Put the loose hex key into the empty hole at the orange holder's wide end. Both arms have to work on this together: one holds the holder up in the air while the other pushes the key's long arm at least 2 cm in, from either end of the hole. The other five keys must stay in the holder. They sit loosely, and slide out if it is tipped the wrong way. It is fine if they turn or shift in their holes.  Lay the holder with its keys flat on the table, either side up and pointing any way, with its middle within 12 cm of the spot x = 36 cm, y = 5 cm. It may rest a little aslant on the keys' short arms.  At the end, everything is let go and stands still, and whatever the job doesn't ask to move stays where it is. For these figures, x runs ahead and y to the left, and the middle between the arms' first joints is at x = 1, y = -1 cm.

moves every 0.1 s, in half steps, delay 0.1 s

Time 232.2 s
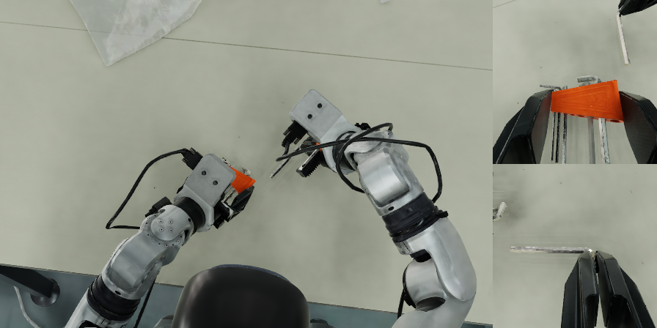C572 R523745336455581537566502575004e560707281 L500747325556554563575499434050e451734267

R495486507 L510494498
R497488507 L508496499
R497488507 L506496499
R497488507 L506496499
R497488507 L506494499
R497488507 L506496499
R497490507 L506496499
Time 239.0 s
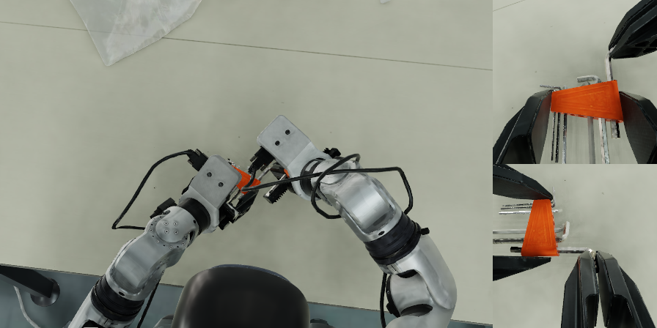C572 R512744327455580539567501574004e556714279 L502746325556554563575500433050e452735267

R500500500500500500517
R500500500500500500517
R500500500502500500512
hold
hold
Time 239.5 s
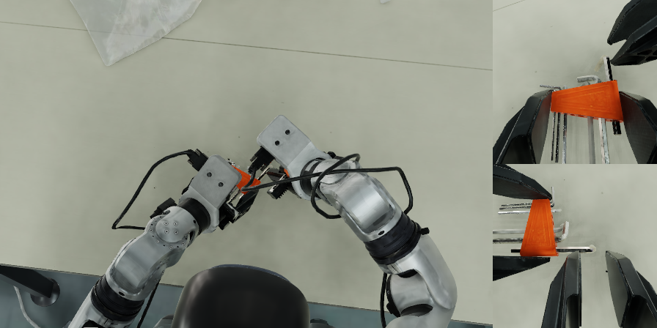C572 R512744327455580540567501574019e557714279 L502746325556554563575500433050e452735267

hold
hold
R502492500 L497514509
R502482500 L495526517
R504472501 L494536523
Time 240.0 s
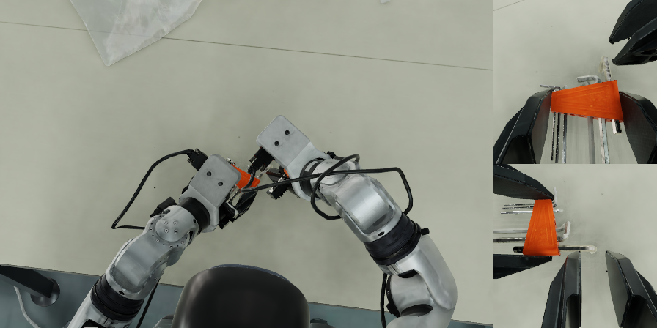C572 R512743327455580540567500575019e557713279 L502747326556553563575499434050e452735267

R503468504 L492538524
R521476503 L501536508498500502490
R539486501 L513532494497500505490
R547490500e550466483 L521526482
R542494497e547466480 L525524478
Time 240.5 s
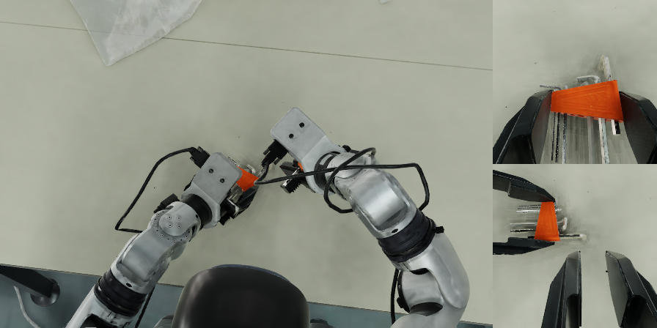C572 R518739328456580541568499574019e560710279 L502754328556555562575499434050e451735266

R522498496497496505500 L515516483
R518496499 L513516483
R522496500 L510514486
R531494503 L514512485
R518498501 L510508490
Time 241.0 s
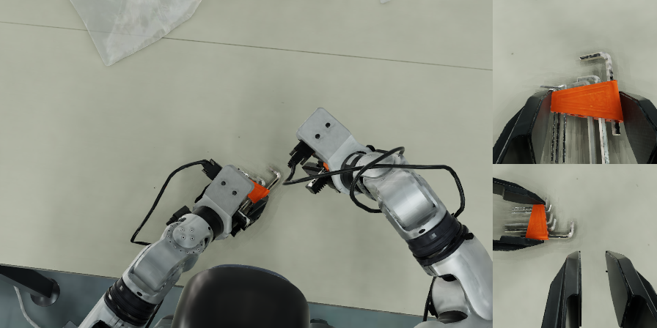C572 R525738327454580539566501575019e567705276 L506757324555556562575500434050e453736264

R517498503 L507508493
R516500501 L503506495
R521500503 L505508495
R521500503 L505506495
R521498503 L505508495
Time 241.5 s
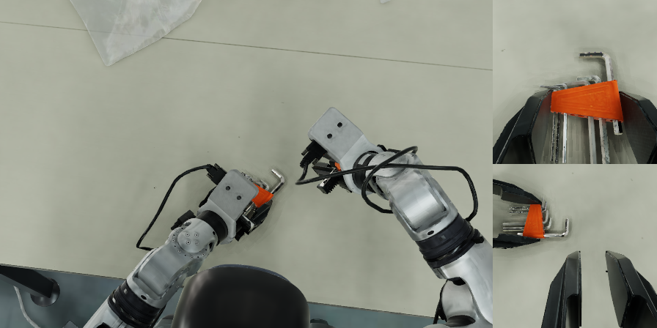C572 R528738327454580539566501575019e569703274 L507759323555556562575500434050e454736263

R521500503 L505508495
R516500501 L503506495
R511500502 L501504496
R506500501 L501504496
R504500501 L501504496
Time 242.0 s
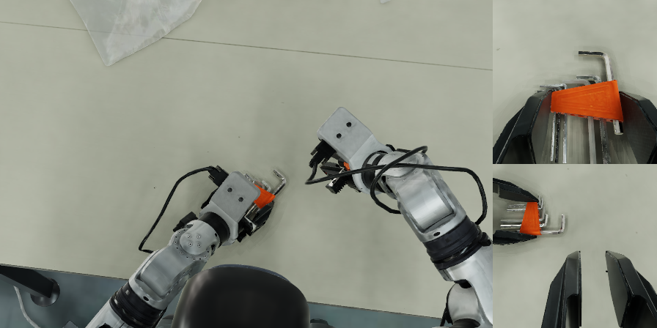C572 R531738327454580539566501575019e571702273 L508759323555555562575500434050e454736263

R505500503 L501504496
R505500503 L501504496
R505500503 L501504496
R505498503 L499504496
R504498501 L499502496
R505498503 L500502498
R505498503 L500502498
R505498503 L500504498
R505498503
R505498503
R504498501 L500502498500502500523
R504498501 L500502498500502500523
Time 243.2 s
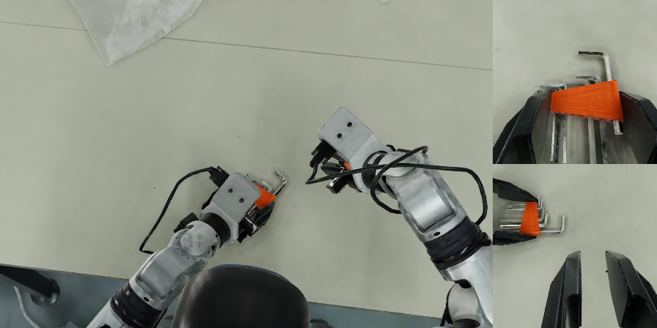C572 R531738327454580539566502575019e571702273 L508759323555555563575500434052e454736262

R502498502 L500502498500500500519
hold
R502498502
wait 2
L488474488
L478448477
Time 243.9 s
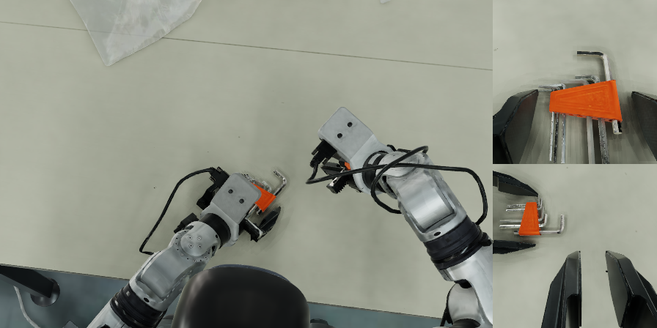C572 R531738327454580539566502575019e571702273 L508759322555555562575500433072e454736262

L475422470
L475416470
L482446479
L492474489
L502492498
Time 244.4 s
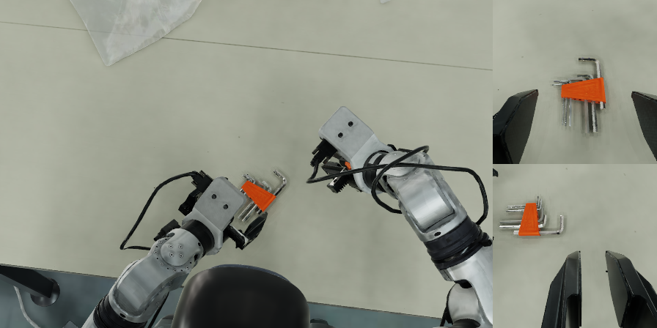C572 R531738328454580539566502575019e571702273 L502747318555556563575501434072e453736262

L504494499
L504494499
L504494499
L504496499
L504496501
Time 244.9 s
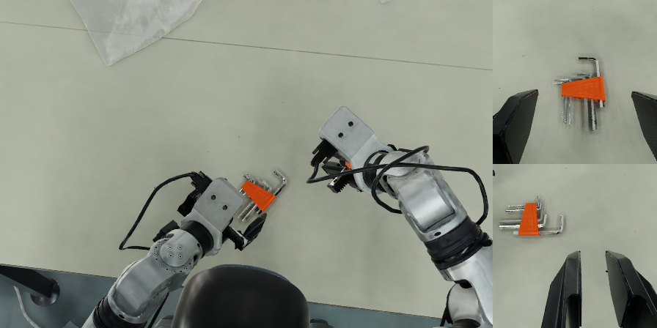C572 R531738328454580539566502575019e571702273 L502746317554556563575501434072e453736262

L504496501
L504496499
L504496499
L504494501
L504494501
L504496499
L504496499
L504496499
L504496499
L504496499
L504496499
L504496499
L504496499
L504496499
L502496500
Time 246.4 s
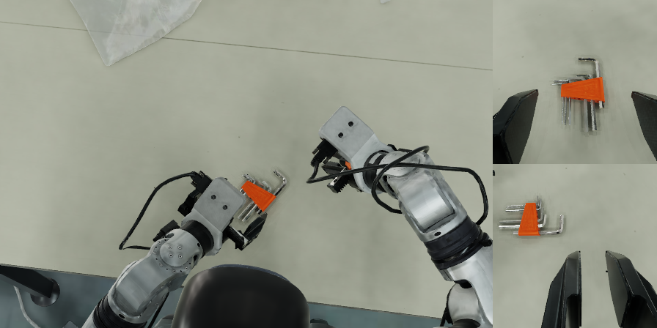C572 R531738328454580539567502575019e571702273 L502746317555556563575501434072e453736262

done
